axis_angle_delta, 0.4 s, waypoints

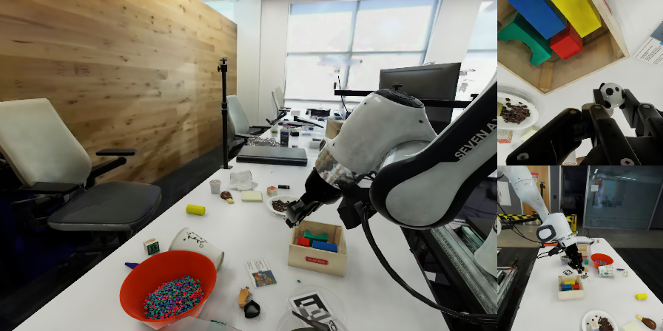R 482 66 115, 42 -26 -87, 54 84 1, 24. Camera 441 585 430, 28 -90 -33, -95 -30 1

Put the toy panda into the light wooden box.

position: -4.1 -4.3 -0.8; rotation: 0.18 0.22 -0.96 7.6; gripper: 0.0
